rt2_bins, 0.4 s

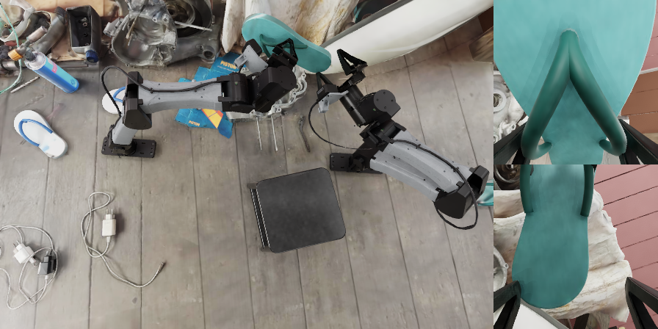R 221 -241 276, 80 59 9, 11 -28 95, 97. L 233 -97 304, 94 -27 -21, 10 -38 92, 73. Camera -204 -29 890, 19 1 -98, 7 -100 0

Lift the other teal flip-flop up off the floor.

0 128 130 123 125 130 131 0 128 123 115 135 130 125 172
